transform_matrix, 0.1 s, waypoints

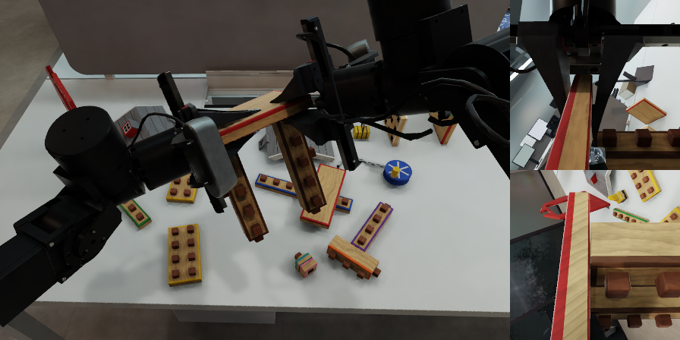R 358 -15 394, 46 71 -53, -46 -32 -83, 16. L 335 21 393, 44 -89 10, -46 -32 -83, 16. Camera -1 -1 701, 64 4 -77, 2 -100 -3
right matrix: 0.758 -0.464 0.458 0.358 -0.626 -0.322 0.710 -0.015 -0.182 -0.826 -0.534 0.394; gripper: 0.016
left matrix: -0.772 -0.464 0.435 0.335 -0.313 -0.318 -0.895 0.021 0.553 -0.827 0.101 0.393; gripper: 0.016

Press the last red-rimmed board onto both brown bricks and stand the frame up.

right matrix: 0.755 -0.469 0.457 0.356 -0.629 -0.325 0.706 -0.014 -0.182 -0.821 -0.541 0.394; gripper: 0.039
left matrix: -0.772 -0.464 0.435 0.336 -0.313 -0.318 -0.895 0.022 0.553 -0.827 0.100 0.391; gripper: 0.000
